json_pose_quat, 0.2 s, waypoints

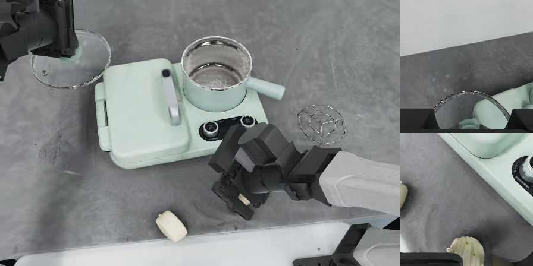R 175 -124 24, 34 47 -82, 81 -59 0, 72. L 431 191 240, 80 -21 -57, -25 -97 0, 27. Camera -116 7 760, 52 -7 -85, -12 -99 1
{"right": {"position": [0.175, -0.124, 0.024], "rotation": [0.138, -0.849, -0.434, -0.269], "gripper": 0.072}, "left": {"position": [0.431, 0.191, 0.240], "rotation": [0.058, 0.878, -0.113, 0.462], "gripper": 0.027}}

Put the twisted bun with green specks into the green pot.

{"right": {"position": [0.175, -0.124, 0.023], "rotation": [0.138, -0.848, -0.435, -0.269], "gripper": 0.069}, "left": {"gripper": 0.000}}
